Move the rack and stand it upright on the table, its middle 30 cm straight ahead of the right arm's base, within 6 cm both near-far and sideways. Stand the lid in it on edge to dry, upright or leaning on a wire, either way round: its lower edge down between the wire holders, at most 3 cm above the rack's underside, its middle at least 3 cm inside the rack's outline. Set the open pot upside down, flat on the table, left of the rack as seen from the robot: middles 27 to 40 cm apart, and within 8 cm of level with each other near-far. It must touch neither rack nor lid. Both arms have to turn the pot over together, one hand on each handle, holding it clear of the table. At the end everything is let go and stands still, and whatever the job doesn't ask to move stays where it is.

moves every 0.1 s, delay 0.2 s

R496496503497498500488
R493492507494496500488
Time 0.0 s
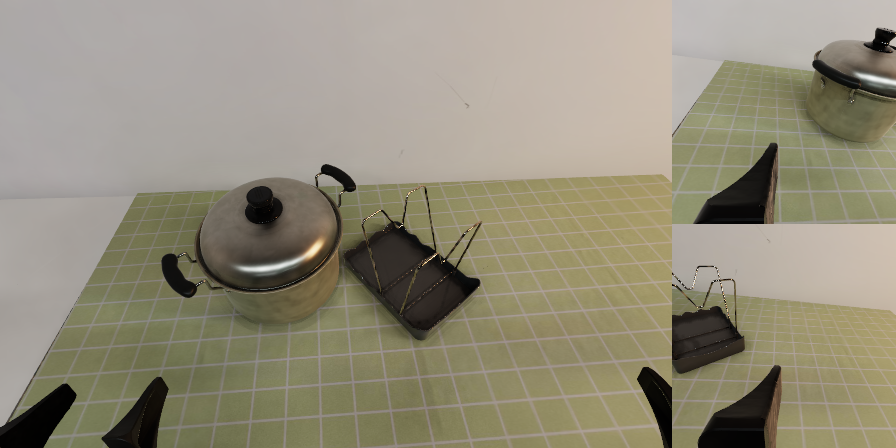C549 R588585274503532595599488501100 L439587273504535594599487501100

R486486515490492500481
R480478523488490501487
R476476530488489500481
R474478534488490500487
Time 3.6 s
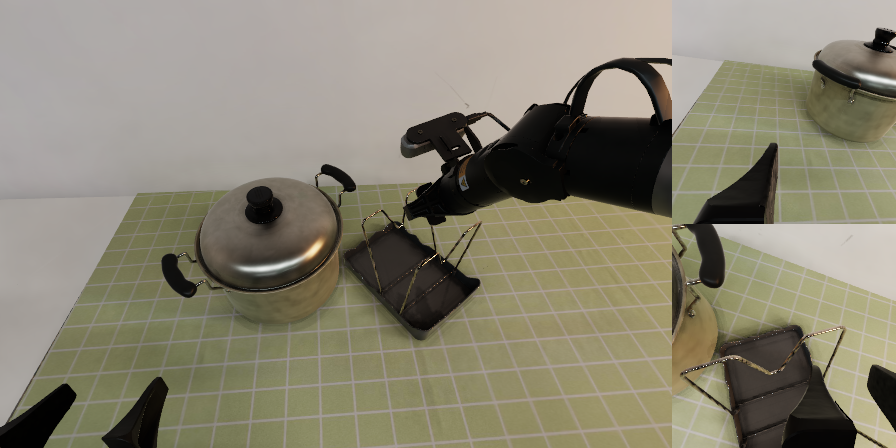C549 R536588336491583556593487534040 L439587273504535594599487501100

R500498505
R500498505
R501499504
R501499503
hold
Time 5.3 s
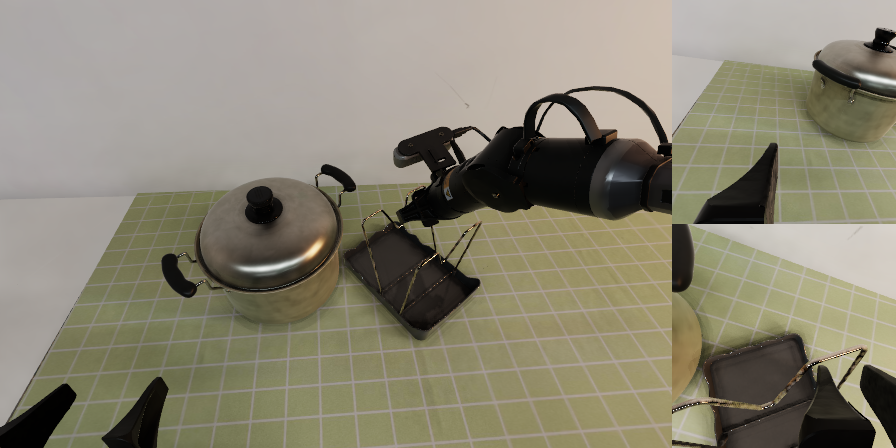C549 R536597343492582557594486533028 L439587273504535594599487501100

R499501502500500500472
R499499501500500500485
hold
hold
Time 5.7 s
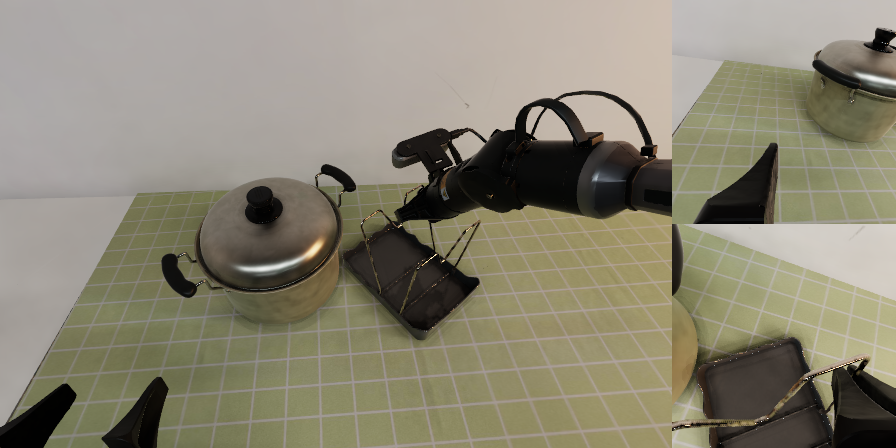C549 R535598344492582557594487532003 L439587273504535594599487501100

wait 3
R504492499
R508484498
R512476498
R514469497
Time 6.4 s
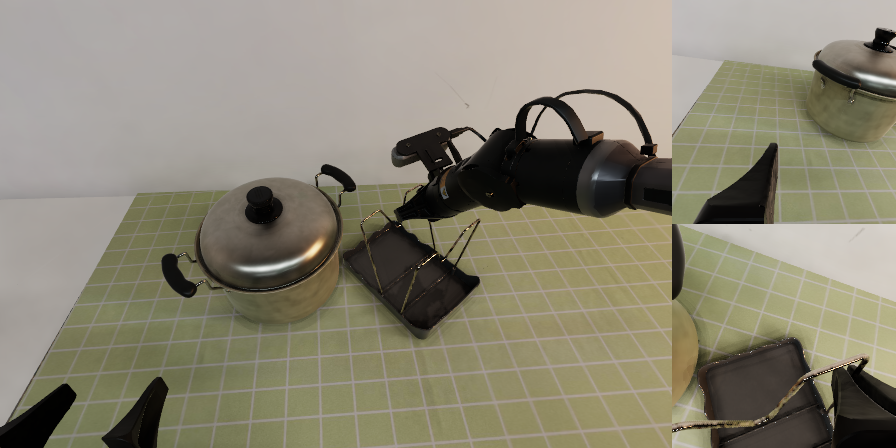C549 R536598344492582557593486533003 L439587273504535594599487501100

R509472499
R503478501503501503497
R500485501502501503497
R499487501502501502497
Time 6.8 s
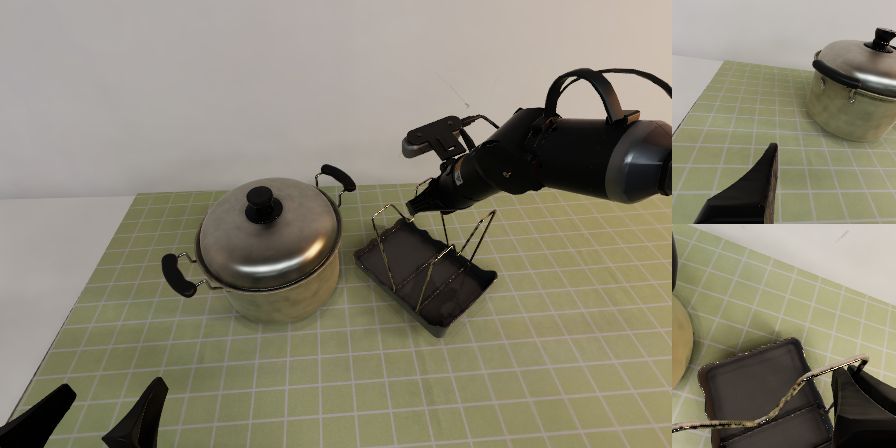C549 R539593344494583555593485534003 L439587273504535594599487501100

R500487501502501503497
R500488501502501502497
R499490501502501502497
R499493501
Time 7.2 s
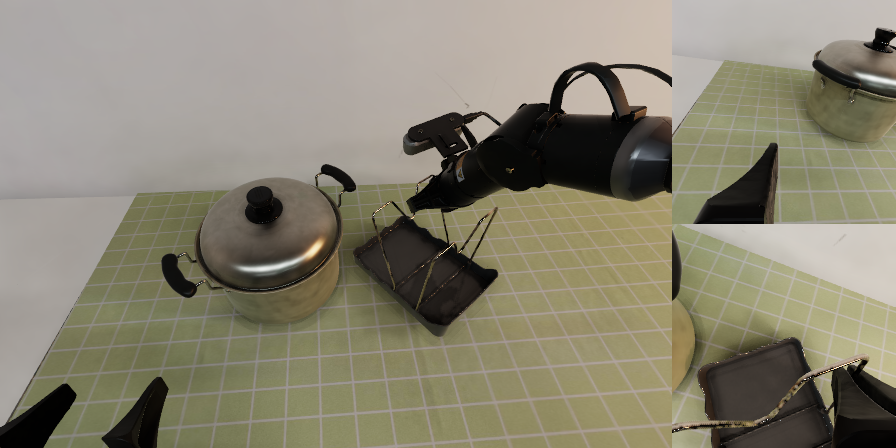C549 R539592344493583555593486533003 L439587273504535594599487501100

R500496500
hold
hold
hold
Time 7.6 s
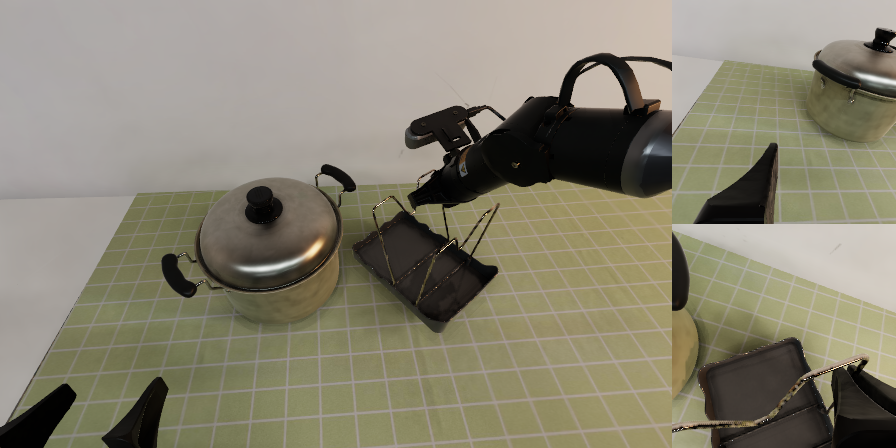C549 R539590344492582557593486533003 L439587273504535594599487501100

hold
R506497498500498500497
R512493497500496501497
R522488494499492501497
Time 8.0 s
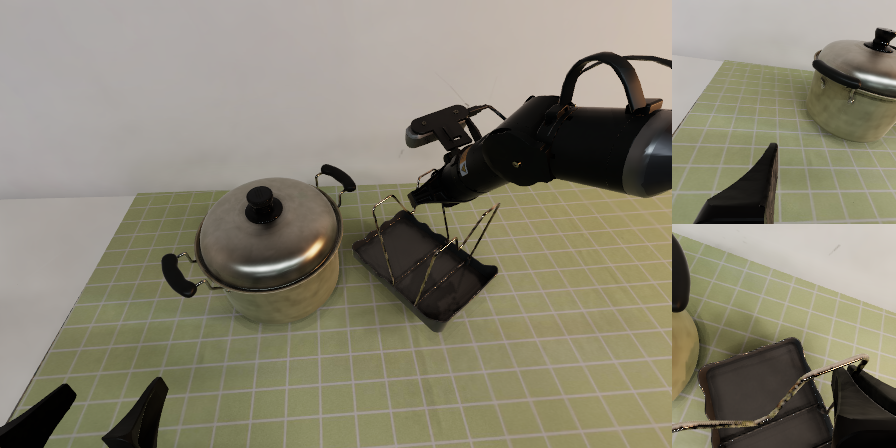C549 R539589344492582557594486533003 L439587273504535594599487501100

R528486492499490501497
R532485490500488500497
R533486488500487499497
R534487487500486499497
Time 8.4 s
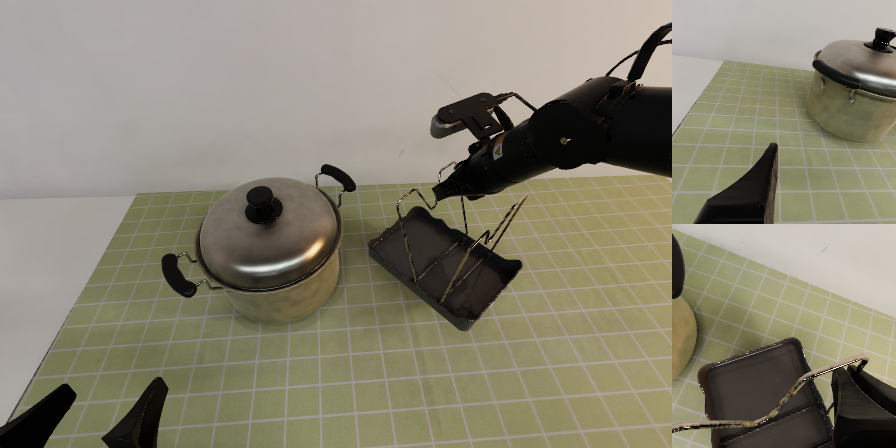C549 R547584342487582555591488539003 L439587273504535594599487501100

R534489485499486499497
R535492483499485499497
R535494481498485499497
R536496479498484499497
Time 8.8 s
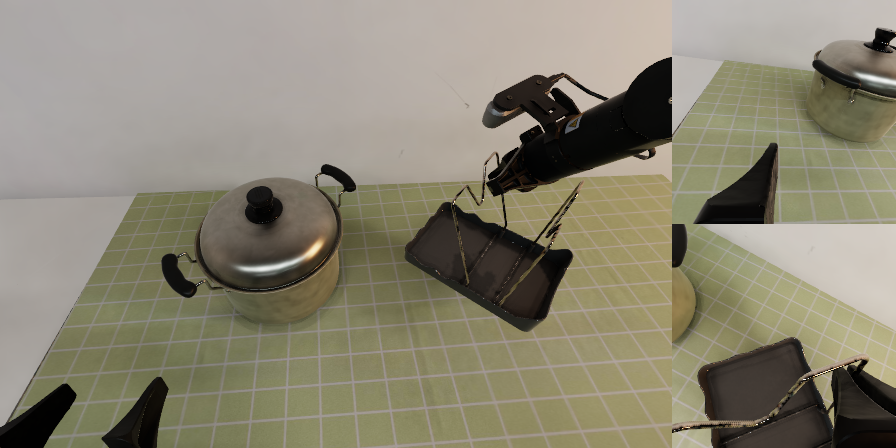C549 R560578338479582554584488552003 L439587273504535594599487501100

R536498478498484499497
R523501484499488500497
R522504483499487500497
R526507481498486500497
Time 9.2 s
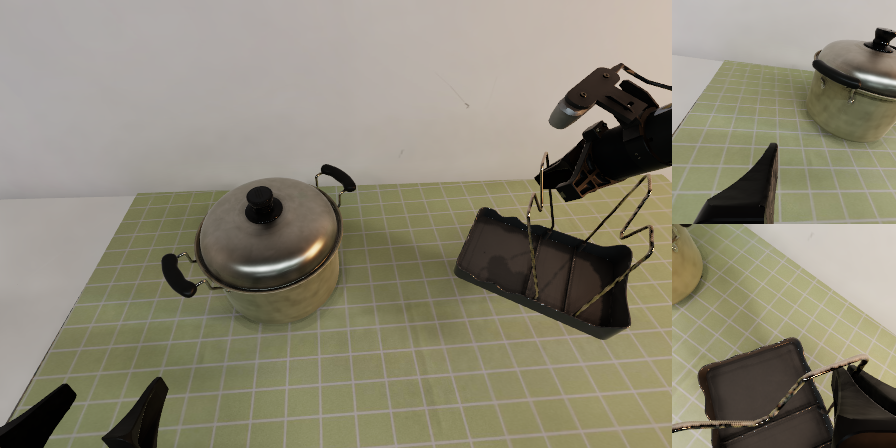C549 R573575333472582550575487564003 L439587273504535594599487501100

R521507483498487501497
R522513481498486501497
R523519480498485501497
R519519482498487501497
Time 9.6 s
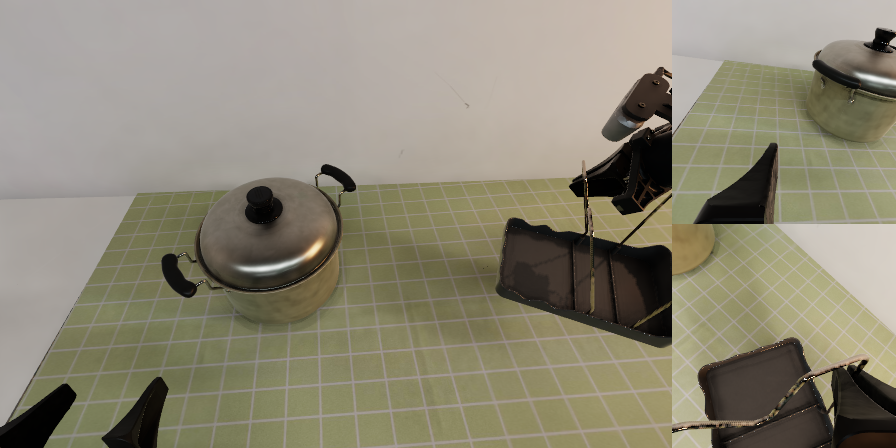C549 R580575329467582547568486572003 L439587273504535594599487501100

R513529486498489501497
R507537490497492502497
R505539492497493503497
R503536495498496502497
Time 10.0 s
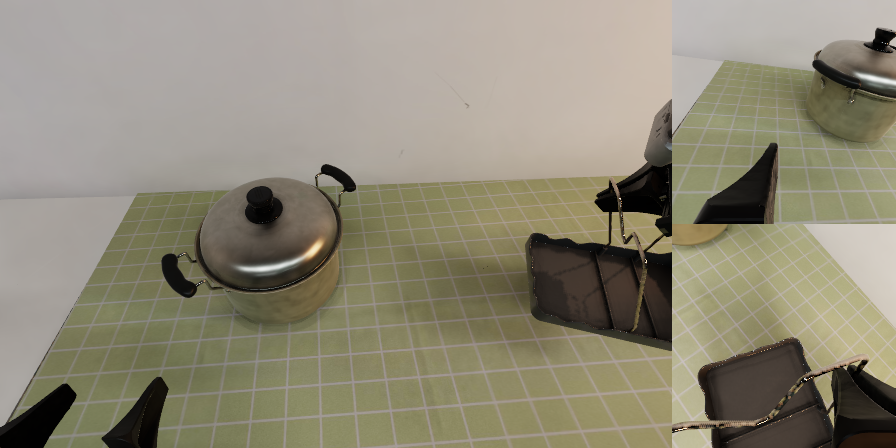C549 R587581324461582542557485581003 L439587273504535594599487501100

R500531498498498502497
R498527499
R497522499498500502497
R497520499498500502497
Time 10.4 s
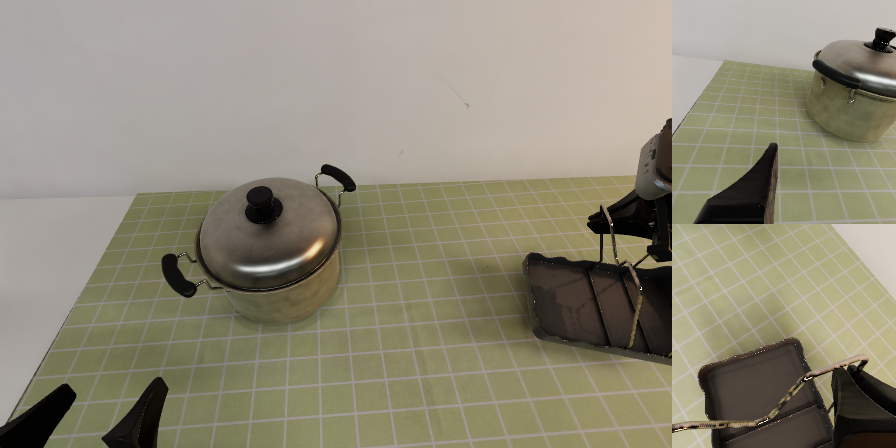C549 R588588323460582541554485583003 L439587273504535594599487501100

R497519498498500502497
R496520498497500502497
R496519497497499502497
R496519497497499502497
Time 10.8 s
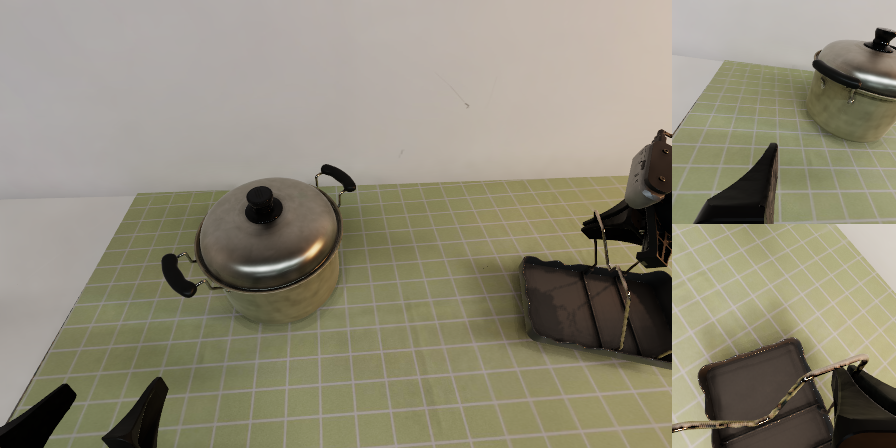C549 R589592324460582542555485582003 L439587273504535594599487501100

R496519497498499502497
R496516497498499502497
R496513497497499502497
R496510497497499502529
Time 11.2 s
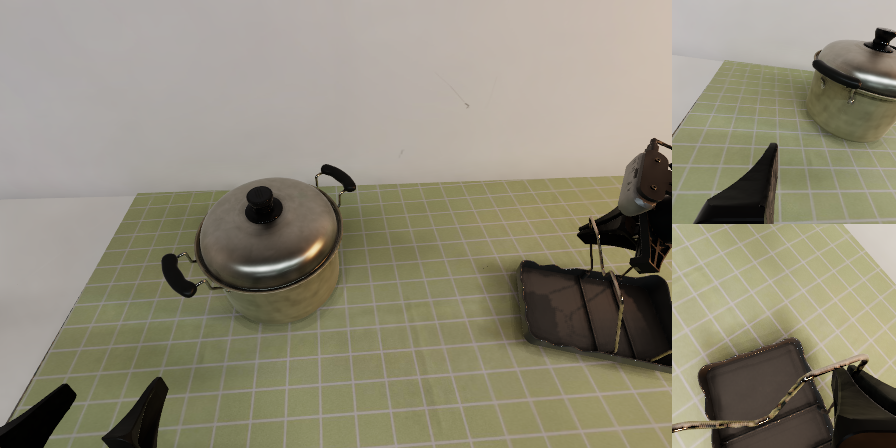C549 R589594324461582542555485582003 L439587273504535594599487501100

R496510496497499503529
R496509496497499502521
R496510496497499502500
R496509496497499502500
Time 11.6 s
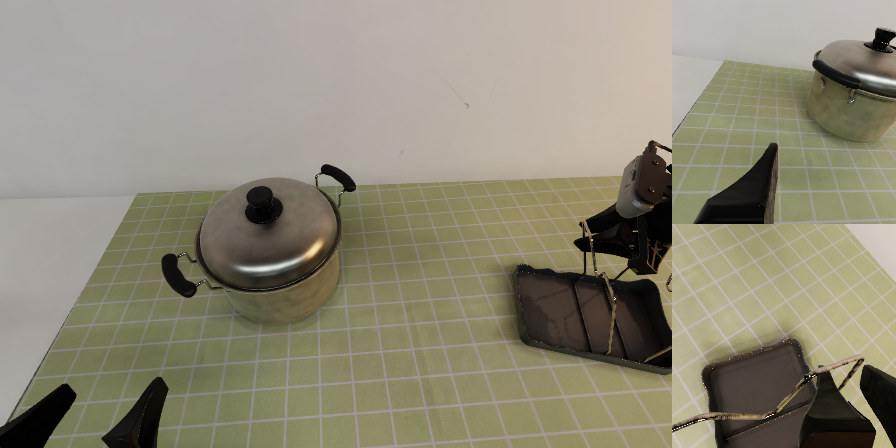C549 R589595324460581542556485582031 L439587273504535594599487501100

R497507496498499502500
R497505497
R498502498
hold
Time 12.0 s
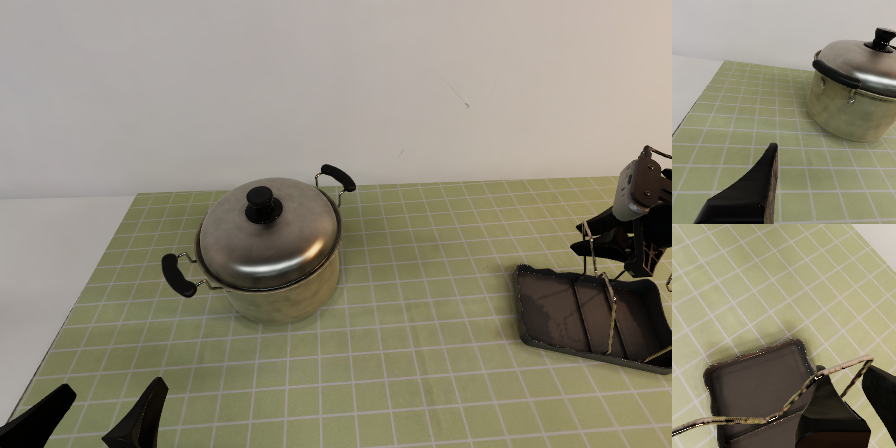C549 R588597324459582541555487582031 L439587273504535594599487501100

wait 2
R506490494
R512479489
R506461485501498501500
R497446485502497502500
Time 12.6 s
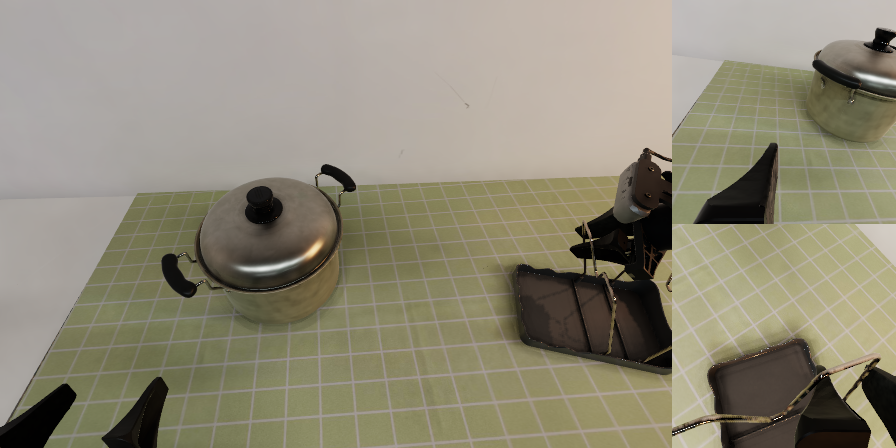C549 R588597322458582539555489583031 L439587273504535594599487501100

R474444493504494506500
R456448500505492509500
R450461504504492510507
R451468506504493509507
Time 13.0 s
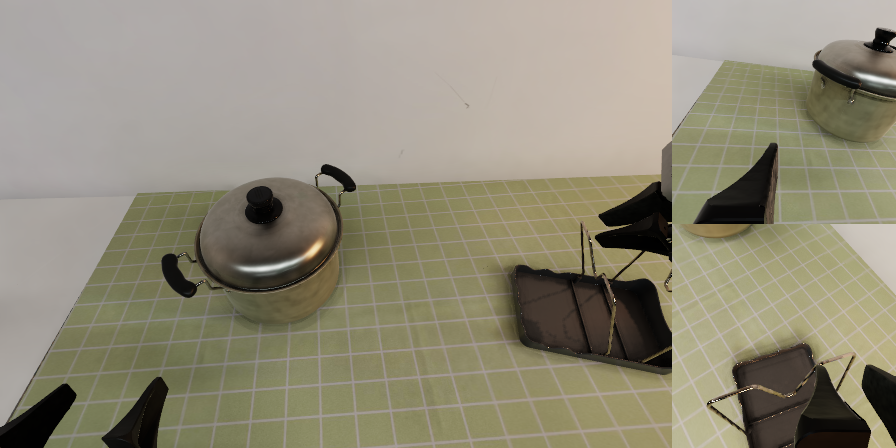C549 R583582318450578538551491586031 L439587273504535594599487501100

R455473506504494508500
R467478506504496506500
R467479506504496506508
R464479506503496507508
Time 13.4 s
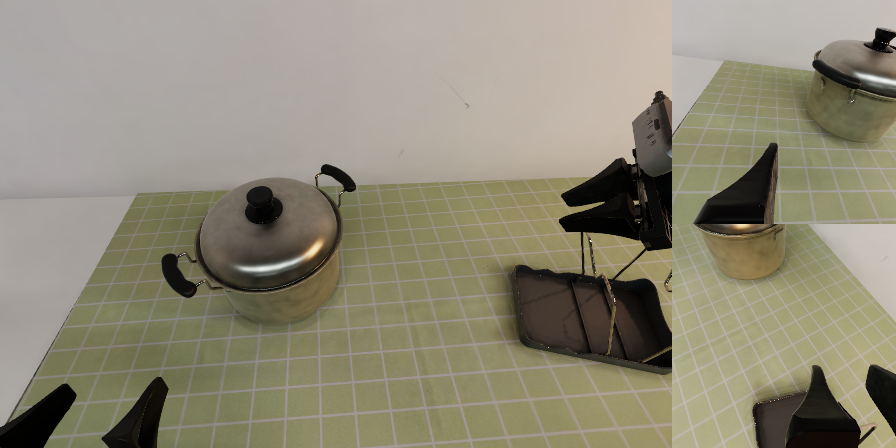C549 R568575320440572534544494590037 L439587273504535594599487501100

R459478507503495508500
R467482506503496506500
R467485507502496506507
R464487507502496507507
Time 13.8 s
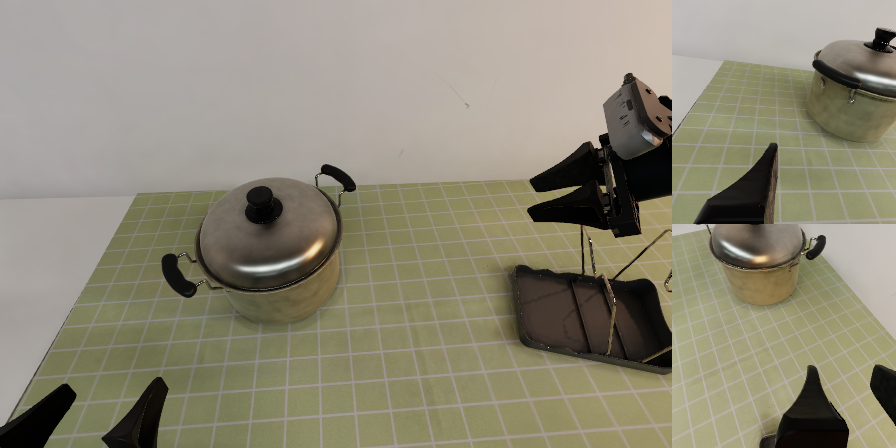C549 R558570321433567532539495592045 L439587273504535594599487501100

R460485509502496508500
R467487508502498506500
R467487509502498506508
R464487509502498506508
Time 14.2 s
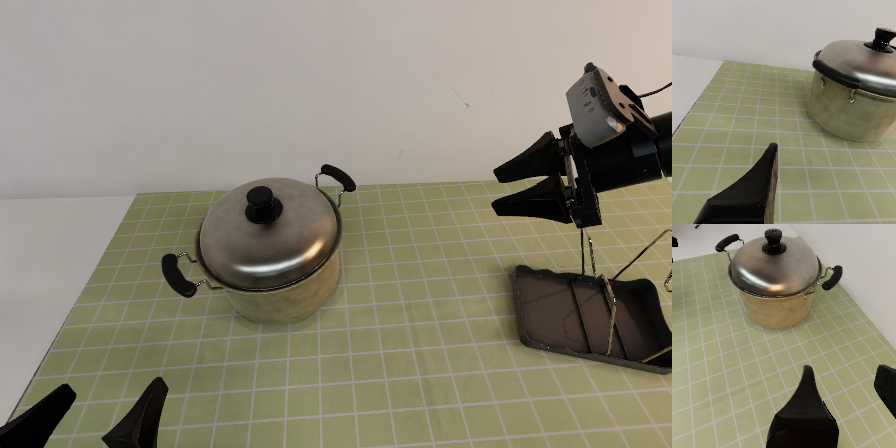C549 R544567321426561527532497595051 L439587273504535594599487501100

R459486510503497507500
R467488508502498506500
R467488508502499506507
R464488508502498507507
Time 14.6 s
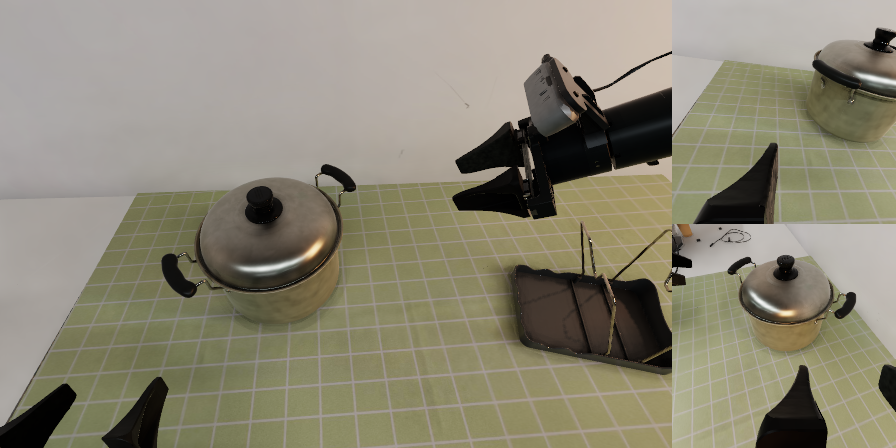C549 R534565322421556524528498596058 L439587273504535594599487501100

R459488510503498508500
R466489508502499506500
R466489507502499506500
R463489507503498507500
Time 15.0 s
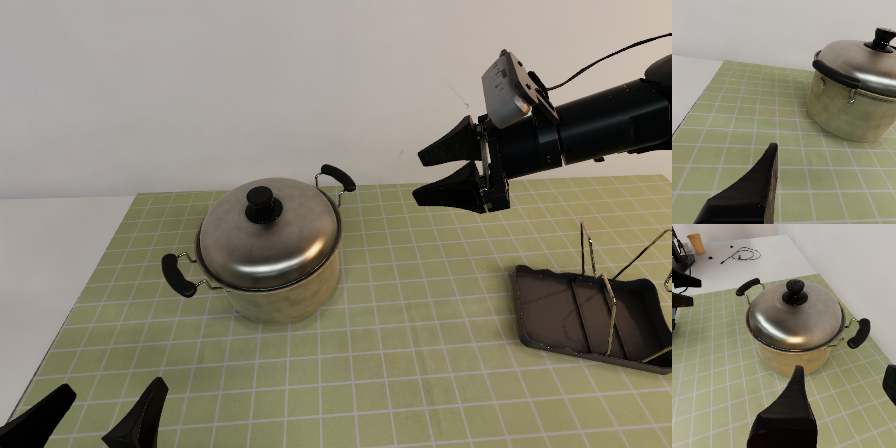C549 R522563323416550521524500597065 L439587273504535594599487501100

R458489508503498508500
R466491507503499506500
R466492506503499506500
R463493506503498506500
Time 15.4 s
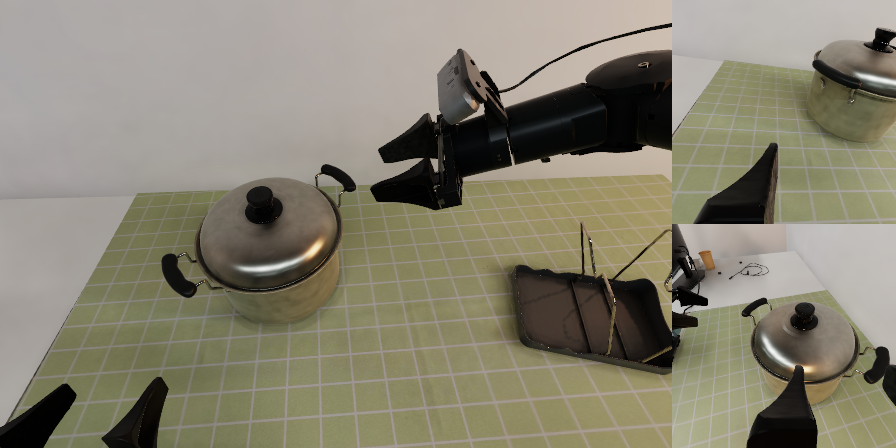C549 R510562324412544518521501598065 L439587273504535594599487501100

R457493507503498507500
R466493506503499506500
R467497506503499505500
R467500507503500505500
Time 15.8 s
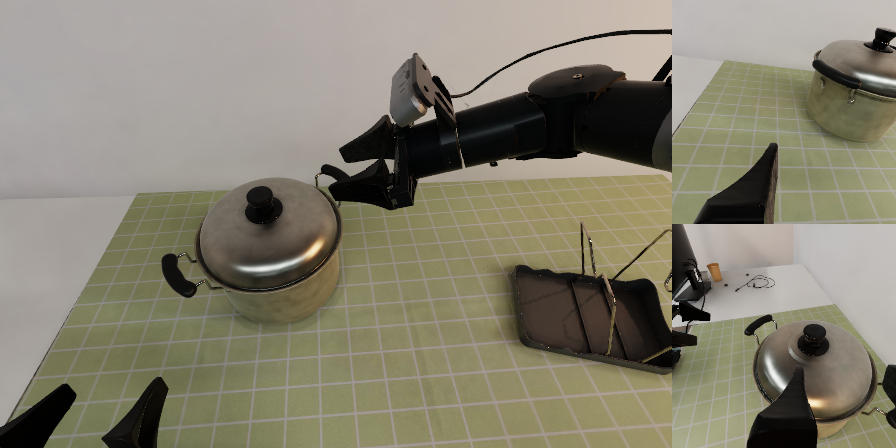C549 R497562325409539515517502599065 L439587273504535594599487501100

R468502508503500505500
R471502506503500504500
R479499505503500503500
R485499505503501502500
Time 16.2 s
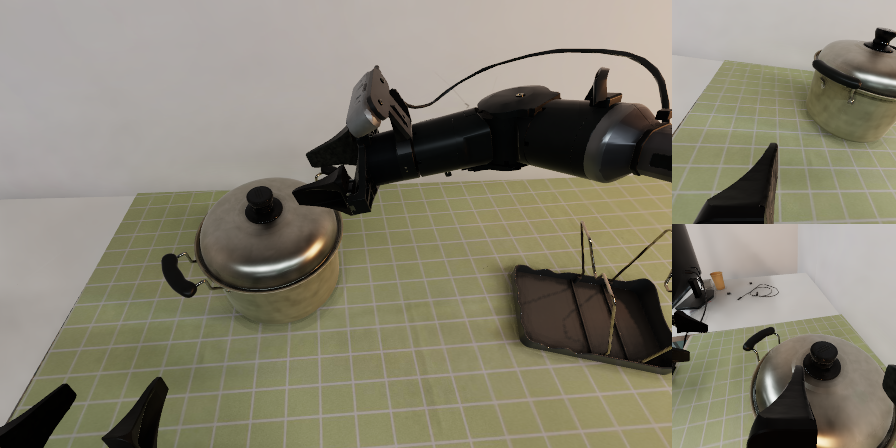C549 R487564326407534513515502599065 L439587273504535594599487501100

R489501506503502501500
R491502506502502501500
R492501505
R493500505
